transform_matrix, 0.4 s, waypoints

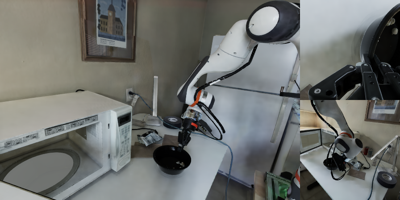R 457 -75 70, 1 57 -82, 7 82 57, 10. Camera 197 563 522, 58 -77 -27, -79 -61 6
matrix: -0.997 0.071 0.013 0.457 0.066 0.820 0.568 -0.075 0.030 0.568 -0.823 0.070; gripper: 0.010

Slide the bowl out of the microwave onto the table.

matrix: -0.999 0.037 0.020 0.457 0.042 0.820 0.571 -0.079 0.004 0.572 -0.821 0.057; gripper: 0.000
